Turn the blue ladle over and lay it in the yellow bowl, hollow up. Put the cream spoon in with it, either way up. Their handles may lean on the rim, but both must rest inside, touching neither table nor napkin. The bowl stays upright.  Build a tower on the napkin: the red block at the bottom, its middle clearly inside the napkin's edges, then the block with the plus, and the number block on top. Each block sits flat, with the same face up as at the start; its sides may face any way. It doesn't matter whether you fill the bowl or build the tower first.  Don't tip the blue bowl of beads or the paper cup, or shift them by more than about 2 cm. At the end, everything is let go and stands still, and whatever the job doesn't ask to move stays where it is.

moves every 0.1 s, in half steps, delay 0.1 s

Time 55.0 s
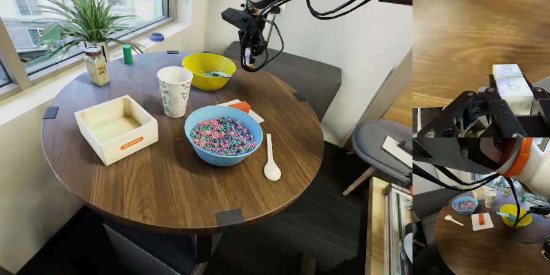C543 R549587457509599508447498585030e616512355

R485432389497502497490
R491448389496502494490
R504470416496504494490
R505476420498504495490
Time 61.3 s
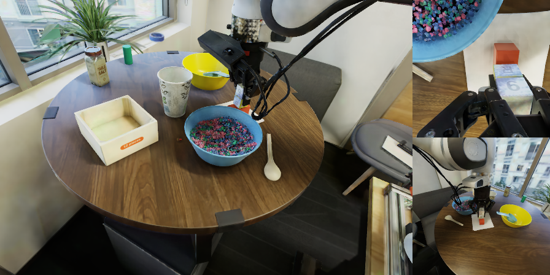C543 R534587381511599506451500587030e627485322

R497502503500500500531
R497500501500500500524
R497498501500500500515
R497498501500500500506
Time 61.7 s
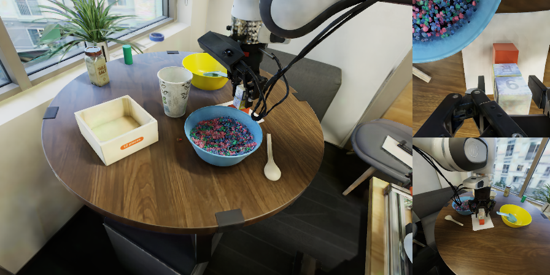C543 R534588381511599506451500587062e626485322

hold
hold
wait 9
R501474498
R501448498
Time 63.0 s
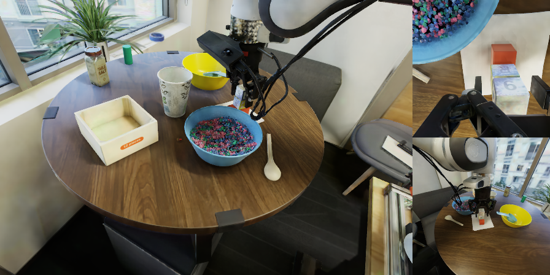C543 R533587382511599506451500587061e627485322

R503422497
R506406496
R512402490489488502500
R517406485477478504500
